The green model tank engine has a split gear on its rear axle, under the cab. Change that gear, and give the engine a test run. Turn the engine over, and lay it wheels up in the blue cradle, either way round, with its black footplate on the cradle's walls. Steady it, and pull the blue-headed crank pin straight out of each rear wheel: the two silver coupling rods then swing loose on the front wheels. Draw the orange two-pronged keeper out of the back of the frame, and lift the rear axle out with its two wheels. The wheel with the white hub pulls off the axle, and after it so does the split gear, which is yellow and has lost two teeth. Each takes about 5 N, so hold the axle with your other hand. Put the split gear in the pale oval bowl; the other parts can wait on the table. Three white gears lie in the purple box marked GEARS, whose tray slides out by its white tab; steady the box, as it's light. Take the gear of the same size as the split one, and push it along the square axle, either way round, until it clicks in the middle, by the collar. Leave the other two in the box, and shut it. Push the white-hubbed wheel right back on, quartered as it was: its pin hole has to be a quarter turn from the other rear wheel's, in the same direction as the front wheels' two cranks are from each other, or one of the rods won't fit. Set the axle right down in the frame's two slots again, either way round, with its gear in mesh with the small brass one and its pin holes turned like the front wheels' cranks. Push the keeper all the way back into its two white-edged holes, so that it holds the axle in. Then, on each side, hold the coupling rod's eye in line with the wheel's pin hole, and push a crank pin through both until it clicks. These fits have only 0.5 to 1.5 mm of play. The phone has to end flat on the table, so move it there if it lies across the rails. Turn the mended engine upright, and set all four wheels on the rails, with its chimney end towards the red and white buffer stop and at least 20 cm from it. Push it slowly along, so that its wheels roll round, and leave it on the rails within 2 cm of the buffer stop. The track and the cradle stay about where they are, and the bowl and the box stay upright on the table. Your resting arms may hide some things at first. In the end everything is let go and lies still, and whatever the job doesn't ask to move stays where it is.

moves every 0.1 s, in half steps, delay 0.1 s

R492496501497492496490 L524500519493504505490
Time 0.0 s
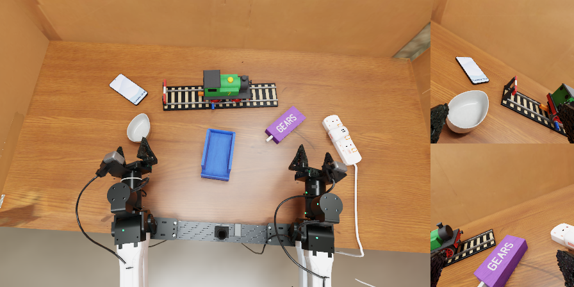C572 R578678302512505599593534487093 L436680307486510599587454517094

R484490500491484491490 L546500540485506508490
R476484501488476486495 L556502553476504513494
R476468499496478485500 L526486537486494512500
R472448501500474484500 L521458541494492513500
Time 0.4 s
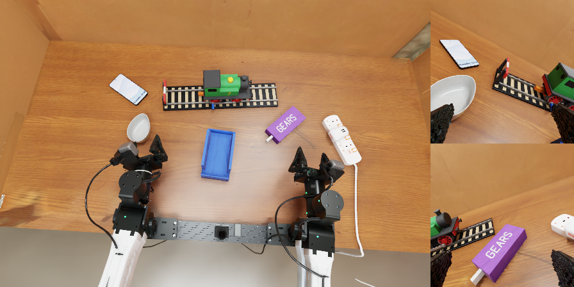C572 R576682302507513599595531489084 L446685313496523597590458514084

R470450500498472484500 L530452548497494512500
R468448500496468483500 L549454560492500513500
R470454498500474486500 L533458546497496510500
R468452500500472484500 L534458548497498508500
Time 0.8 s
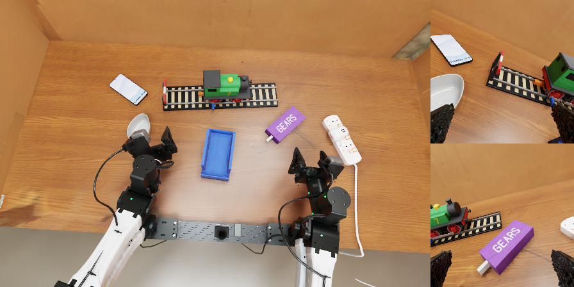C572 R574680302498518598597526497084 L453685319496531595592465515084

R468452500498470484500 L544458554495500509500
R470450500496468481500 L557454565493502509500
R474452501500474484500 L542464549495500507500
R472452501502474484500 L542464549495500505500
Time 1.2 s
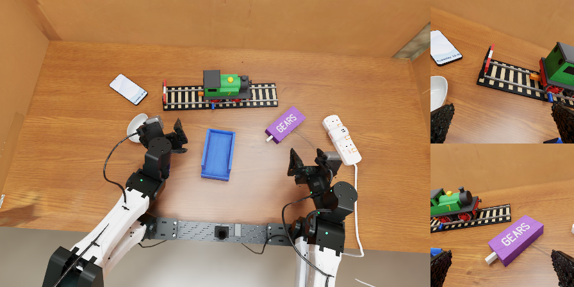C572 R570678301485526596598520509084 L462685327497541591595474515084

R472452501500472484500 L550462556493502507500
R470450500498470482500 L563464566489504509500
R478452501502476484500 L548464552495502505500
R476452501504474484500 L550464554495504505500
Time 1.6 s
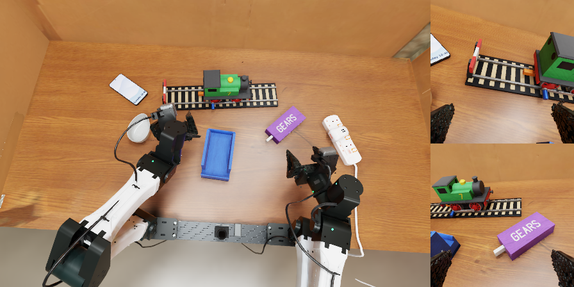C572 R566676301476532592597516519084 L469685334497549587597481514084

R474454501500472484500 L556466557493504507500
R471450503498470482500 L568466567489508509500
R477452505504474484500 L554466553495506505500
R475452505506474485500 L556466555495506505500
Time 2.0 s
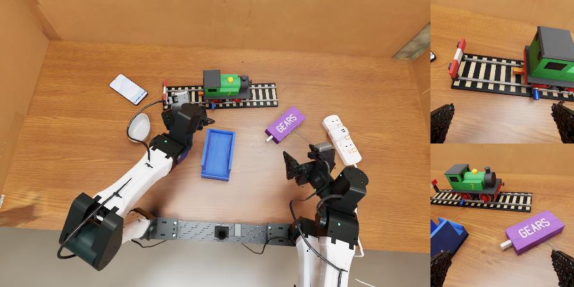C572 R563674301468540586595513529084 L477684341497558582599488512084

R471454503502470484500 L563472558491508507500
R468450502500468484500 L576472570489510509500
R475452505504474484500 L558472553493508505500
R475454505504472484500 L560474554494508503500
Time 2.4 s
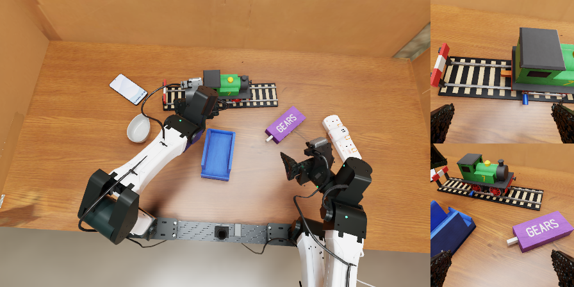C572 R560671300460547579591509541084 L486684350496566575599495510084

R473456503502470484500 L562476556491510505500
R473454505502470486500 L567480562491510505500
R475454507506474487500 L557482549494510503500
R475454507506474487500 L537490545500508502500
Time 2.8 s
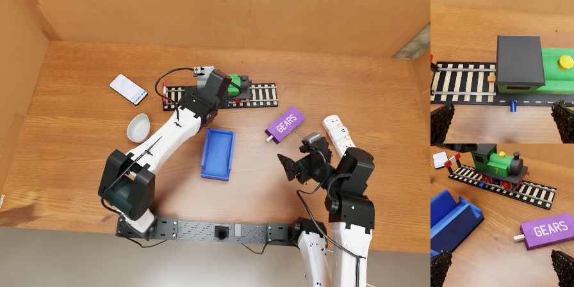C572 R557669300454554570586507551084 L494683357496572569600500507084

R475454505504472486500 L523496541504506500500
R479456506504474486500 L514502538
R481458508506476487500 L510502535
R487462507509482491500 L509492529
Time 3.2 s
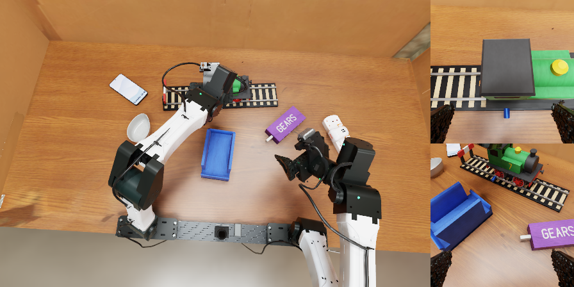C572 R553667299449560561579505561084 L497686361496574568600501504084

R487464508507484491500 L505484527506500499500
R485464506505482491500 L503480525506500499500
R483462508503480488500 L503480525506500499500
R485464508503482488500 L501482522
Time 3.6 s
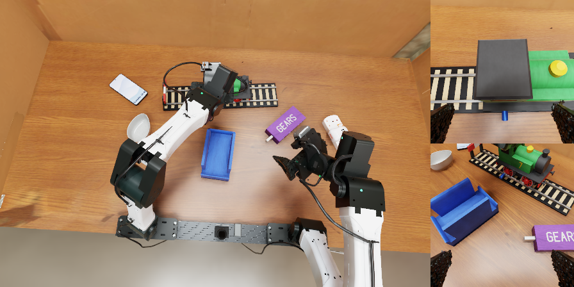C572 R551665299446564555574504568084 L498687361497574568600501503084

R485464508503482488500 L502484520
R491468509505486491500 L498488516
R497472512509492493500 L497494510
R501474510511496495500 L497496506
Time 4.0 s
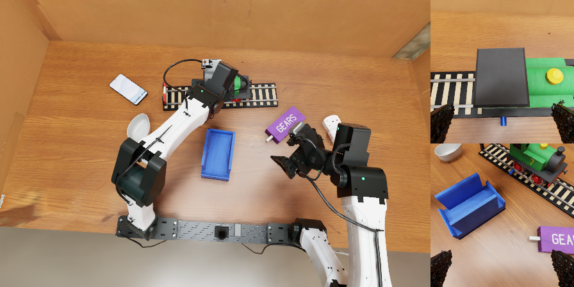C572 R549664299444568548568505573084 L498685364497572569600501503084

R499474508510496497500 L500498504
R499474508510498497500 L502496502
R499474508508498497500
R499478506506498499500
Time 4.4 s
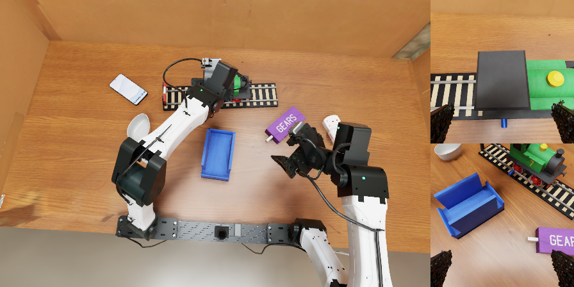C572 R549663300445568549568502574084 L498685364497572569600501503084

R500488504
hold
hold
hold
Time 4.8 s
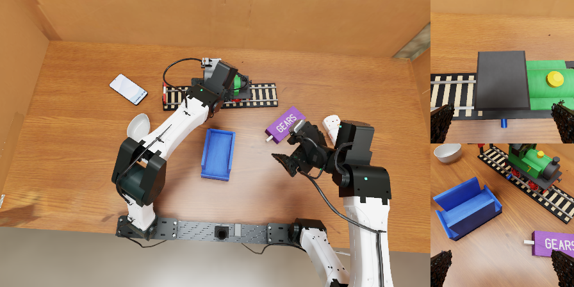C572 R549661301445567550567500574084 L498684364497572569600501503084

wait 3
L498508518502498498500
L496514534
L495516528
L494522519498498500500
L500520518
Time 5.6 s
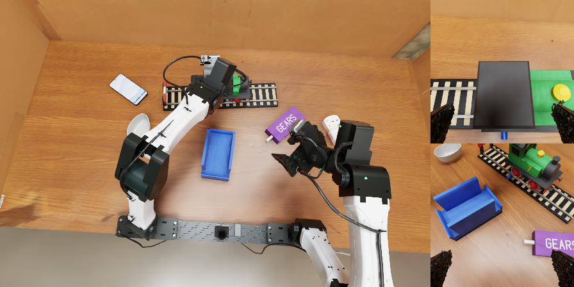C572 R549661301445567550567500574084 L497686368496571570600500505084

L502514514
L501518512
L501518512
L500518514
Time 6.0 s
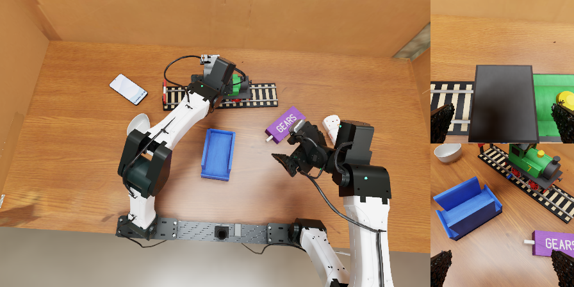C572 R549661301445567550567500574084 L497688371496571570600499506084

L499514508
L499512508
L501512510
L501514512
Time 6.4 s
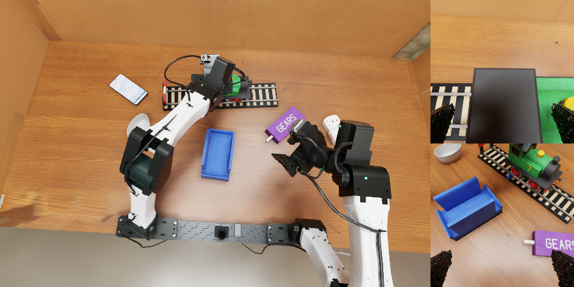C572 R549661301445567550567500574084 L497690373496571570600499506084

L501518510
L501514506
L502506502
hold
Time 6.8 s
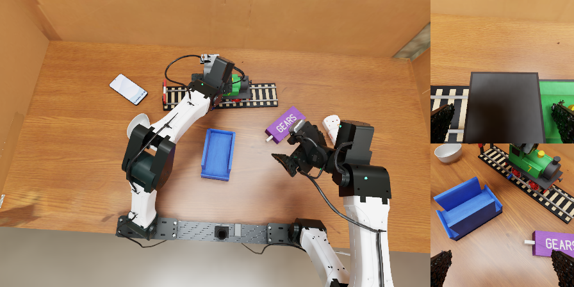C572 R549661301445567550567500574084 L497692374496571570600499506084

hold
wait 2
R508506497496508514473 L500502500500502500460
R515512492492516529473 L500502500500500500460
R518516488489522541487 L500504498500500502481
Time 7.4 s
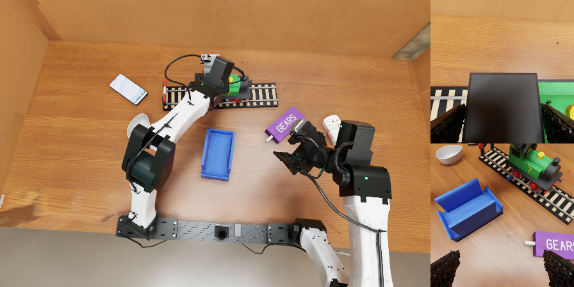C572 R550661301444565550568502573064 L497692374497571570600499505062

R514522482486522549500 L500504498500500500483
R512506481486522553500 L500504500498500500483
R512492481485522555500 L500504498498500500483
R511474479485520555500 L500480498
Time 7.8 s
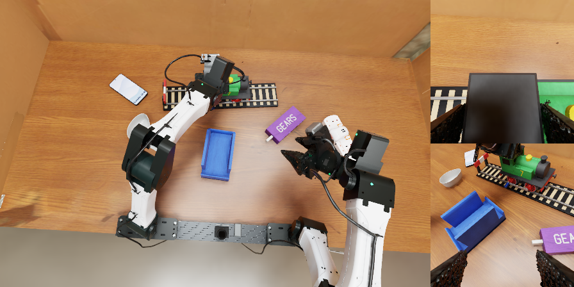C572 R554661299438555556575521562057 L497692374497571570600499505062

R509468477483520554500 L502456498
R510456481488520553500 L507432489495500491490
R512444485490520551500 L517412478494500479490
R514432488494522552500 L535410464492504463490
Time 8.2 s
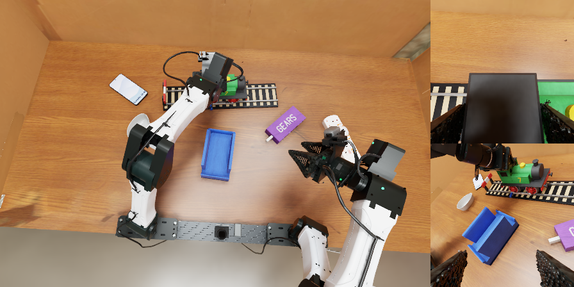C572 R557656296433543560574547549057 L494691373493576565600503507062

R517428492494522550500 L549402462496502447490
R517430490494522552500 L555386460497498439490
R519428490494522550500 L554374454498496435490
R512432499494520548500 L555368448494498433490
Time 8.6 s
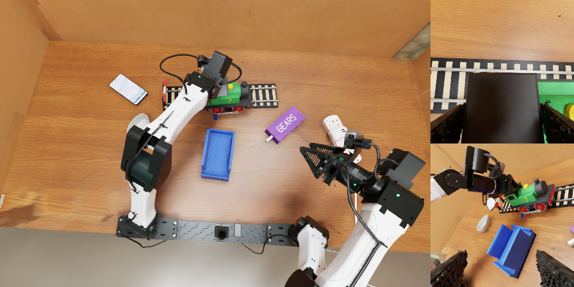C572 R560645294433529568565567536057 L497692366503584554599491508062

R503434506496518546500 L560370435490500430490
R488458515493514537500 L564374439488500430490
R470488515481510538500 L557376442488496432490
R466522518465506542500 L551380442484496434490
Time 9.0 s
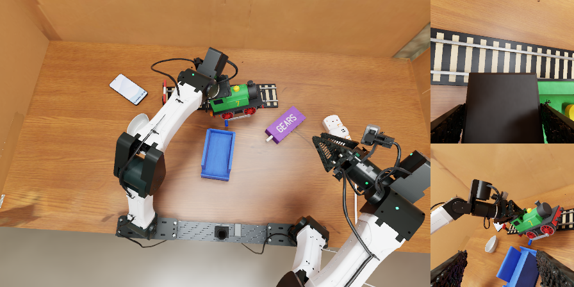C572 R561633296435515575563566541057 L503687357522588542595470513062

R478542530459510537500 L549378443484494436490
R497544528465514526500 L550378440482494435490
R506538519474516517500 L552376438480496435490
R512530514483514510500 L552376434477496437490
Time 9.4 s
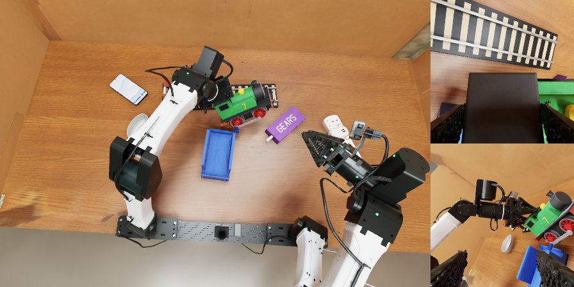C572 R556633299432513572552578535057 L507684350538587530586454523062

R511528509489510505500 L551378430473498436490
R509528507492508503500 L551380430471498438490
R509528507492508501500 L551378428469498438490
R507520507494506501500 L552380424465500439490
